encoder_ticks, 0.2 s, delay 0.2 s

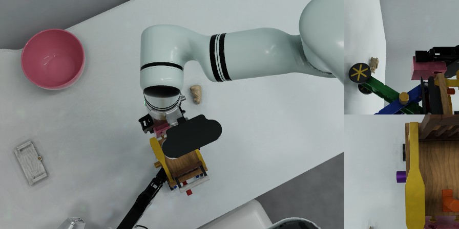R joints 86 99 -155 -57 93 67 245, 342 -32 118, 0 3 -100, 5 100 3, 46. L joints -6 -120 122 19 -155 -84 -290, 243 20 126, 45 -89 0, 0 0 100, 45. Camera 171 35 949, 21 -11 -97, -47 -88 0
3031,3180,281,1396,3103,2814,4835,46,1979,683,3432,2263,289,1092,-1248,45

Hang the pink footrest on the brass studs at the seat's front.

3031,3179,281,1396,3103,2814,4835,0,1975,676,3431,2271,290,1107,-1251,41
